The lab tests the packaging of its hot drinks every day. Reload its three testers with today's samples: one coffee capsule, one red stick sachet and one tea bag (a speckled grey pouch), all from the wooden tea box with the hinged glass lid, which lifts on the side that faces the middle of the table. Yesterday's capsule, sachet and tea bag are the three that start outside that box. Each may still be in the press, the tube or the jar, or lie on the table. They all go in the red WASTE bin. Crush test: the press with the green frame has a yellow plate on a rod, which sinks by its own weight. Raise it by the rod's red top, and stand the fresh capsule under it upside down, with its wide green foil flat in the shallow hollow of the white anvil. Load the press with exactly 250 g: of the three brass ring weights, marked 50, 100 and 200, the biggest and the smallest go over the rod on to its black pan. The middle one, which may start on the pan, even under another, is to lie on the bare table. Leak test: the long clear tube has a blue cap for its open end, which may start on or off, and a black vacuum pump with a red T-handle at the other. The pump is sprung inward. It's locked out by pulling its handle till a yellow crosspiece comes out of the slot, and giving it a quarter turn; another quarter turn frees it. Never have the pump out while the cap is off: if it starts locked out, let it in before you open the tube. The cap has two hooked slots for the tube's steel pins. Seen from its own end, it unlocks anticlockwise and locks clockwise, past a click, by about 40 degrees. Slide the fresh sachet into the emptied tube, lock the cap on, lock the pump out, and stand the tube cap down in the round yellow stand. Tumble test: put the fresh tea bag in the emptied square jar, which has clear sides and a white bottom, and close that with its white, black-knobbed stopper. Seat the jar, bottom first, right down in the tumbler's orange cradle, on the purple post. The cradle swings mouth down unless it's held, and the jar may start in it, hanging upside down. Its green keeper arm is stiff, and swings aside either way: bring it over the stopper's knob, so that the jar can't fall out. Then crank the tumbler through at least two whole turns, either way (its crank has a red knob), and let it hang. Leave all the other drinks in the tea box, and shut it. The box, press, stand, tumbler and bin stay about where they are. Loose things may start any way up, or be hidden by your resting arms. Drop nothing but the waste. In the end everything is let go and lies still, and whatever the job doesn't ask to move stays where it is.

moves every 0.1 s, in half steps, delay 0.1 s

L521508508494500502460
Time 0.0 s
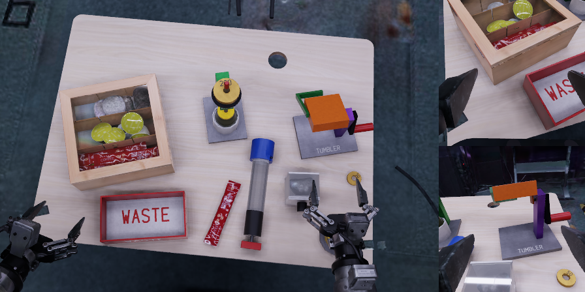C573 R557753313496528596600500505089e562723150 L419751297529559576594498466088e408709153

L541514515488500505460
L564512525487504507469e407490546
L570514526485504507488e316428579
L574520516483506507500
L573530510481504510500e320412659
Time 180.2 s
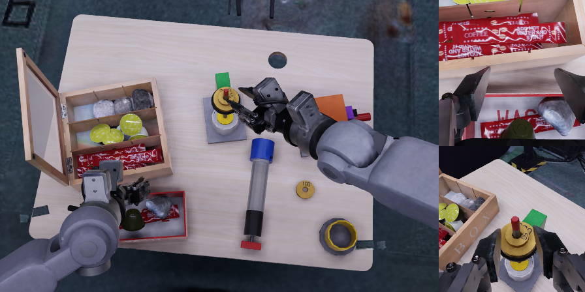C573 R505738352440558555568501573036e611644265 L447767317499586551600497506065e370711231

L488494581500492498500
L494498553
L496498548498496498500e503486542
L498498552496494496500e502480550
L491496557498494498500
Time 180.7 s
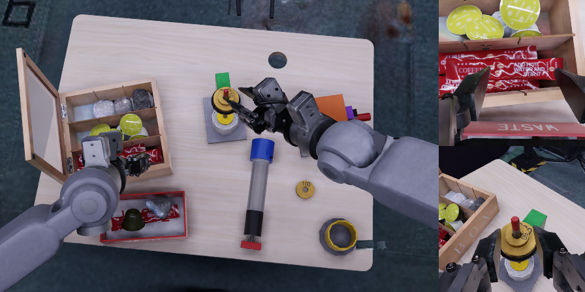C573 R505738352440558555568501573036e611644265 L446766332499587549599495511065e372709242

L497500542
L499500532500496500500
L501500518e492470529
L501500514498498498500e486460529
L495500516
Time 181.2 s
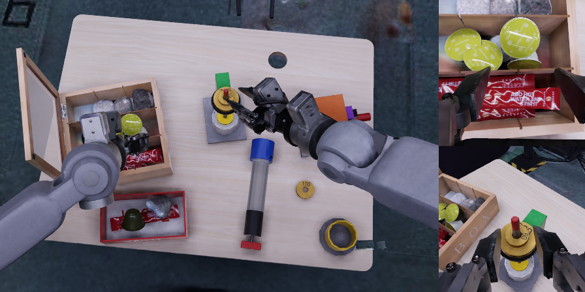C573 R505738352440558555568501573036e611644265 L445766340499588548599493515065e373706250

L497500518
L501502512e497480518
L501500512e494474521
L497500512500498500500
L499500512
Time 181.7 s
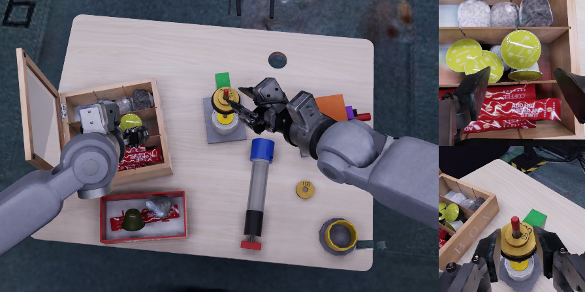C573 R505738352440558555568501573036e611644265 L444766344499588547599493516065e371701254

L501500508
L502500504e499486512
L504500502e497486510
hold
hold
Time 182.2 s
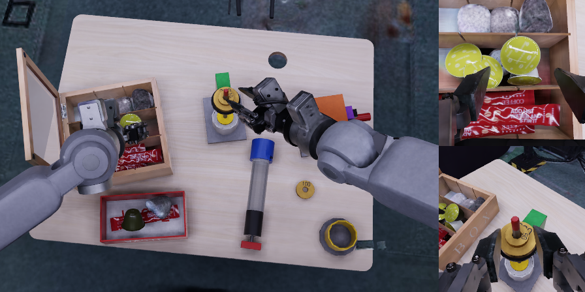C573 R505738352440558555568501573036e611644265 L444765346499588547598493516065e371699256

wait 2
L501520510
L499534518
L499530512
L499526510
L501526512e505494514
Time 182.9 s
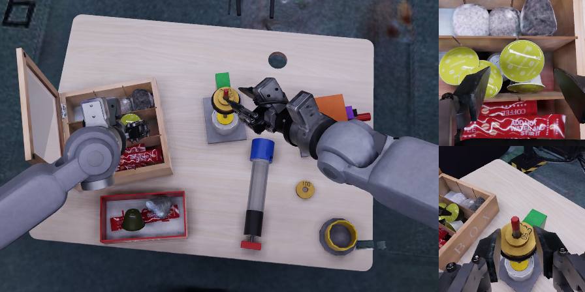C573 R505738352440558555568501573036e611644265 L444770348499588547598492516065e373700257

L499526508e503492514
L496514506
L499512508
L503512508
L500512506
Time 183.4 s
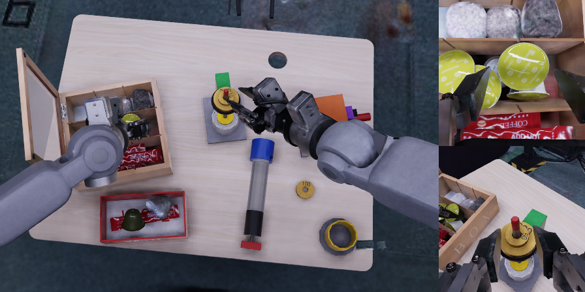C573 R505738352440558555568501573036e611644265 L445775350499588547598493516065e373700258

L500510506
L500512504e503494510
L502512504e503494510
L498506504
L500502502498500500460
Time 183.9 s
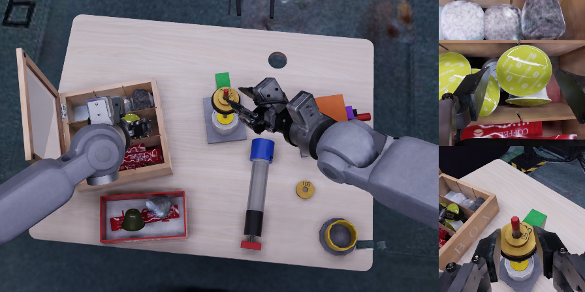C573 R505738352440558555568501573036e611644265 L444777352499588547598493516065e374700260

L502500500498500500460
L502500500500500500460
L502500500500500500460
L502500500500500500460
L502500500500500500460
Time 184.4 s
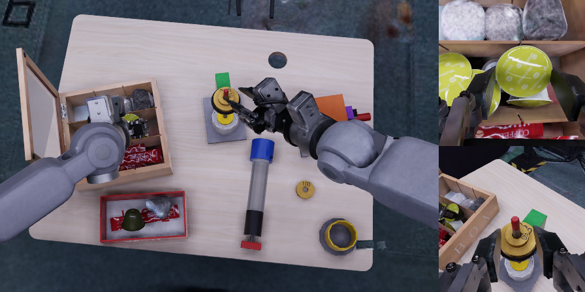C573 R505738352440558555568501573036e611644265 L444778352499589546598493517052e374700260

hold
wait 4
R498502494495504506533 L500476494
R495504490487508513533 L499450488
R491506487481510518524 L501430488
R491506485480512522508 L503424486
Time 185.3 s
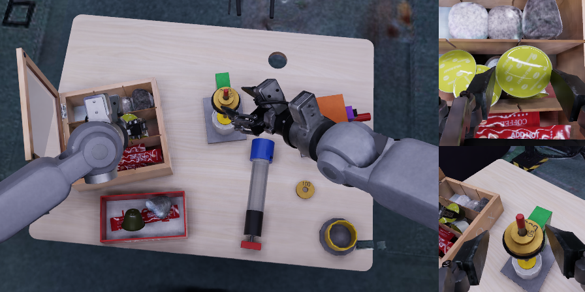C573 R503739351438558553570510571063e611645264 L444772350498589546598493517052e373698259

R497504490487510515500 L503446492
R497506490485510515500 L513466493509508493490
R491506485478514522500 L523478486515512489490
R491510483476516526500 L530484479521514484490
R490510481476516526500e517538485 L542488477524518480490
